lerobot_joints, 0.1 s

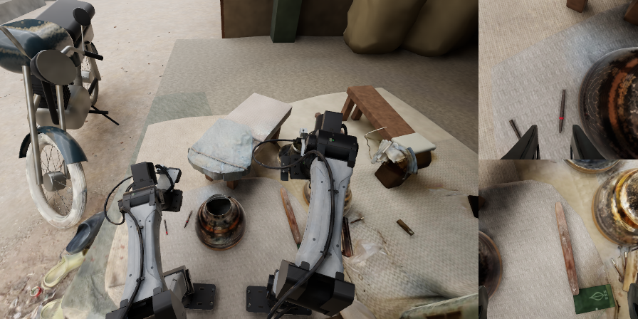R joints -14 78 100 -85 -6 -12, 276 -199 313, 46 0 -89, -1 -100 0, 98. L joints 23 59 54 -54 16 23, 252 206 183, 57 -5 -82, -9 -100 1, 24. Camera -120 -28 802, 67 3 -74, 5 -100 1
{"right_j1.pos": -13.9, "right_j2.pos": 78.1, "right_j3.pos": 99.6, "right_j4.pos": -84.8, "right_j5.pos": -6.3, "right_j6.pos": -12.0, "right_grip.pos": 100, "left_j1.pos": 22.7, "left_j2.pos": 58.6, "left_j3.pos": 53.7, "left_j4.pos": -53.7, "left_j5.pos": 15.5, "left_j6.pos": 23.0, "left_grip.pos": 25}

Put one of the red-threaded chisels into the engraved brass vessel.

{"right_j1.pos": -13.9, "right_j2.pos": 78.1, "right_j3.pos": 99.6, "right_j4.pos": -84.8, "right_j5.pos": -6.3, "right_j6.pos": -12.0, "right_grip.pos": 100, "left_j1.pos": 26.5, "left_j2.pos": 53.4, "left_j3.pos": 41.7, "left_j4.pos": -44.5, "left_j5.pos": 21.9, "left_j6.pos": 28.3, "left_grip.pos": 24}
